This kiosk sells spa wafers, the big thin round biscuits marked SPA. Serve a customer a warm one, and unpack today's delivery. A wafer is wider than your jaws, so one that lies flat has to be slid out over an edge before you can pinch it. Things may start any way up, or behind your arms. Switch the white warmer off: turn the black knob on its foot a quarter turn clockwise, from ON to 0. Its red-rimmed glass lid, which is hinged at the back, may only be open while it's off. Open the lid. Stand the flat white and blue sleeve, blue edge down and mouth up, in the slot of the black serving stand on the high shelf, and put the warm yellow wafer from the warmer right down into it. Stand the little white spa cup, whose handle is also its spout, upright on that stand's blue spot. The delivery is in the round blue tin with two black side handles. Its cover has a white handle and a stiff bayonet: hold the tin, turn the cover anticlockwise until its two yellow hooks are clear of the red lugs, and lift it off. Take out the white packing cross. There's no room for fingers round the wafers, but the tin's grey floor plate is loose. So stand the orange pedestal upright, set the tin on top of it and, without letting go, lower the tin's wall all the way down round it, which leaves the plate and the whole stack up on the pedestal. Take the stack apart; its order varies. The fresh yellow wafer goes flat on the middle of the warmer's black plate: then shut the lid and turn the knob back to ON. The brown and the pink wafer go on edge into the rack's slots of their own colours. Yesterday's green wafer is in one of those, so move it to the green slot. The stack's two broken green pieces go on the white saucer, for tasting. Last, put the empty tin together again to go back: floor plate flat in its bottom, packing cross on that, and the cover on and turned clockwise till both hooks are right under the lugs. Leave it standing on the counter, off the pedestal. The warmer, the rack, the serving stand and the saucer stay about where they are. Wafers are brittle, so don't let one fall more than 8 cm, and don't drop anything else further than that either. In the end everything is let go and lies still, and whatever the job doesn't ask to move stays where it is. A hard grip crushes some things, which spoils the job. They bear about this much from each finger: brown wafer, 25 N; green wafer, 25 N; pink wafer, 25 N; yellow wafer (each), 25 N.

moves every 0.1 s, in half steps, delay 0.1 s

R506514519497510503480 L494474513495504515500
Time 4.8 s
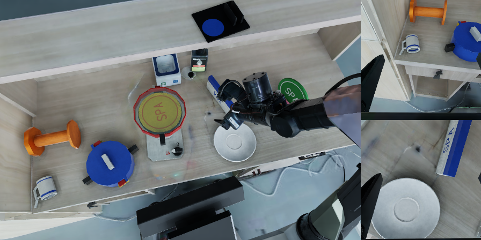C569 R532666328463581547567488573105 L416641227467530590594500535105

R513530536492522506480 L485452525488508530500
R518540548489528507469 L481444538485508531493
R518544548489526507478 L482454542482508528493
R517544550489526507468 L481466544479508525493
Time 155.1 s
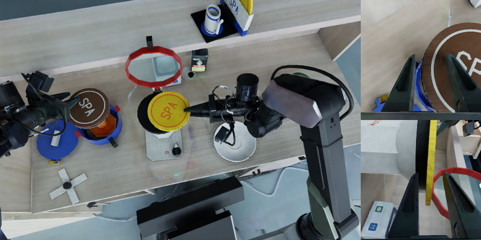C569 R501661322401511492489401499025 L417659334538557573591493458032

R540502505 L546502469
R524498510500500500475 L530502479
R507496517500500500475 L516502491
R485496512500500500488 L494488504
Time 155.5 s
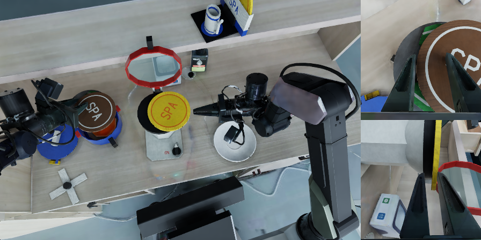C569 R507662323401511492489401501006 L423659330539557572590492458032

R475496506 L483472513
R468498500 L471472524499498497500
R466498495 L462482532499498497500
R466502495 L460494531497496497500
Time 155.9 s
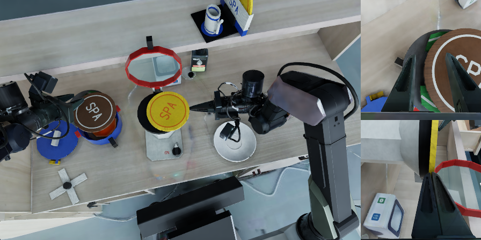C569 R503661325401511493489401499000 L420655332540558571590490458032

R465502497 L461496529
R478502497 L475494519
R491502497 L489496509
R516486501498502499514
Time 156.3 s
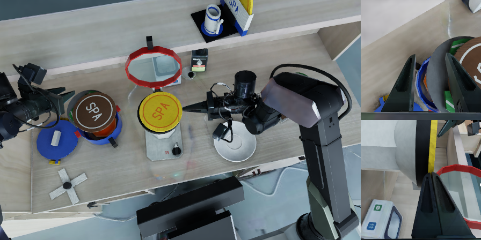C569 R499661324401511492489401499000 L414654337539558571591488460032

R537466502498502499509
R510446495501508498511
R476434496505514497505
R451428482506510500500
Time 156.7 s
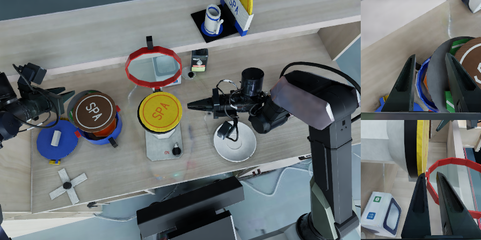C569 R501656325401513497487401501012 L414654337539558571591488460032

R465448484504504501500
R467462485502510501500
R456472485499520497500
R445480469499522497506
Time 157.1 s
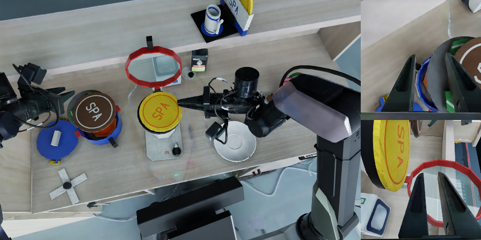C569 R493647323402515509485401501014 L414654337539558571591488460032

R443490462499524497506
R446504459495526496505
R446514459493528496500
R446522459493528496500
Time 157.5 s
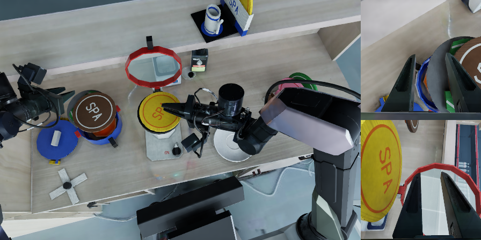C569 R483646318406517531484402506021 L414654337539558571591488460032

R445526456494526494500
R443526462495522496500
R440522465496520499500
R439526473498518499500
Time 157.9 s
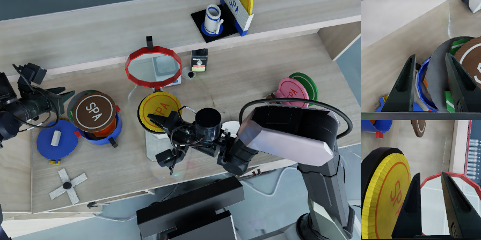C569 R475650313414521546482402512021 L414654337539558571591488460032

R437528475500514500500
R437530481500512500505
R436530485501510503505
R460520489
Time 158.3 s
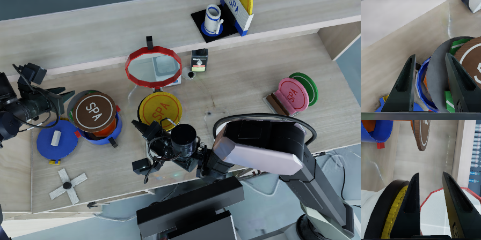C569 R463653310420520556485402513024 L414654337539558571591488460032

R465522490
R463520496502502501500
R460514495503504503500
R475518492
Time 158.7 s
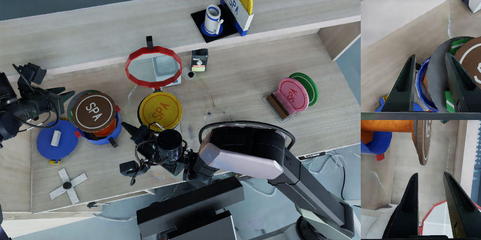C569 R456656309421518558487402512026 L414654337539558571591488460032

R479516493
R480510497
R478508497502502501500
R481508494
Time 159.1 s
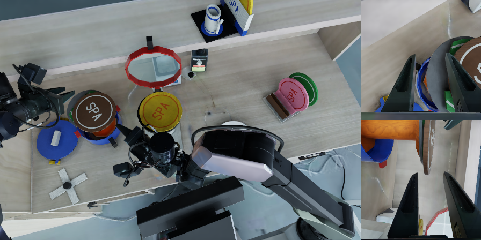C569 R453658309421517559487402512026 L414654337539558571591488460032

R482510492
R483510494500502500500
R484508497
R487508496
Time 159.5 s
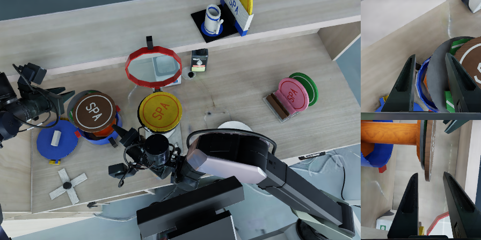C569 R450659309422516560488401511026 L414654337539558571591488460032

R493506496
R497502497
R497502495
R497500495
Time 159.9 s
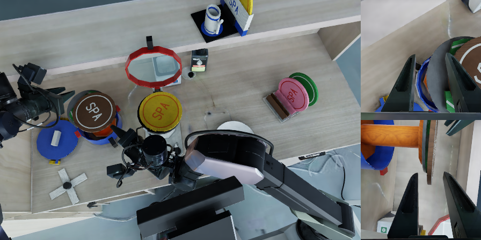C569 R449660309422517560488401511026 L414654337539558571591488460032

R497502495
hold
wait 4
R491502520
R483506539501500503500
